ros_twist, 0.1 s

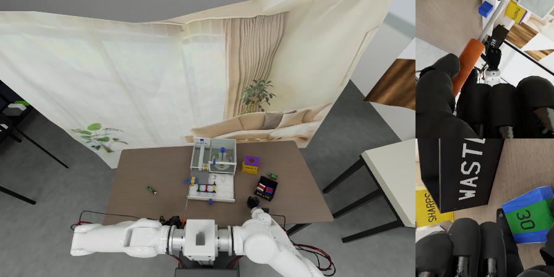R 303 -354 27, 16 -45 -88, -94 -34 0, 41, tips -30 -112 201, -4 -164 185, -18 -126 102, 0 -129 94, 5 -127 81. L 146 137 121, 28 -51 -81, 7 -83 55, 16, tips -16 148 188, -7 163 183, -16 121 101, -5 122 92, 9 124 83. Camera -127 -53 1317, 62 3 -78, 1 -100 -3

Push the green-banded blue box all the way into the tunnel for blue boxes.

right_twist: {linear: {x: 0.025, y: 0.069, z: 0.140}, angular: {x: 0.00, y: 0.03, z: 0.20}}
right_gripper: {position: 0.000}
right_thumb: {thumb_x: 0.000, thumb_y: 0.000, thumb_z: 0.000}
right_index: {index_x: 0.000, index_y: 0.000, index_z: 0.000}
right_middle: {middle_x: 0.000, middle_y: 0.000, middle_z: 0.000}
right_ring: {ring_x: 0.000, ring_y: 0.000, ring_z: 0.000}
right_little: {little_x: 0.000, little_y: 0.000, little_z: 0.000}
left_twist: {linear: {x: 0.000, y: 0.000, z: 0.000}, angular: {x: 0.00, y: 0.00, z: 0.00}}
left_gripper: {position: 0.000}
left_thumb: {thumb_x: 0.000, thumb_y: 0.000, thumb_z: 0.000}
left_index: {index_x: 0.000, index_y: 0.000, index_z: 0.000}
left_middle: {middle_x: 0.000, middle_y: 0.000, middle_z: 0.000}
left_ring: {ring_x: 0.000, ring_y: 0.000, ring_z: 0.000}
left_little: {little_x: 0.000, little_y: 0.000, little_z: 0.000}
